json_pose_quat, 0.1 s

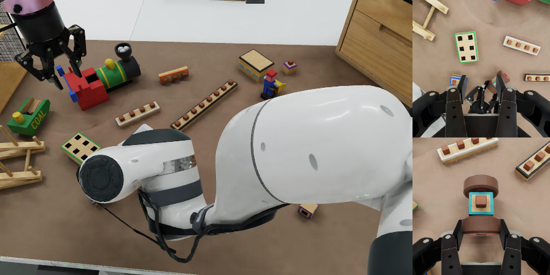R 429 222 39, 62 12 -78, 18 -98 -1, 52. L 480 356 251, 0 0 -100, 80 -60 0, 45. Camera -7 -2 703, 61 9 -79, 9 -100 -4
{"right": {"position": [0.429, 0.222, 0.039], "rotation": [0.033, -0.939, -0.084, -0.331], "gripper": 0.052}, "left": {"position": [0.480, 0.356, 0.251], "rotation": [0.000, 0.895, 0.445, -0.002], "gripper": 0.045}}

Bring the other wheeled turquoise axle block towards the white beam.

{"right": {"position": [0.427, 0.221, 0.034], "rotation": [0.029, -0.939, -0.082, -0.334], "gripper": 0.012}, "left": {"position": [0.481, 0.356, 0.251]}}
